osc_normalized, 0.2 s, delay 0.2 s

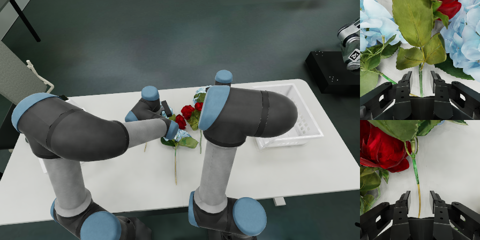R 557 -266 47, 0 0 -100, 24 -97 0, 32. L 504 71 38, 0 0 -100, -96 -29 0, 30. Camera -99 -19 976, 57 -4 -82, -9 -100 -2

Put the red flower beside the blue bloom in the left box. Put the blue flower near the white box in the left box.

[0.000, 0.004, -0.004, 0.000, 0.000, 0.000, 1.00, -0.003, 0.000, -0.006, 0.000, 0.000, 0.000, 0.99]
